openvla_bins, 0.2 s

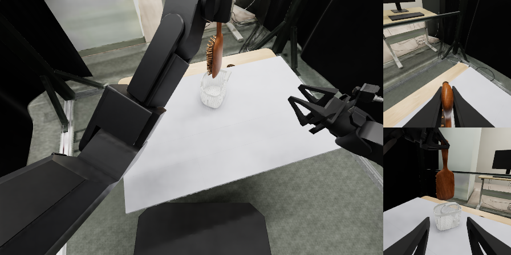R 273 -85 435, -72 -64 28, 70 -64 33, 50. L 71 -308 412, 44 -56 70, 90 32 -30, 13. Base. Camera 572, -2 -49 -87

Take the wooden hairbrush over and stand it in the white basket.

131 131 132 125 129 129 127 130 125 132 128 125 123 0 128 128 128
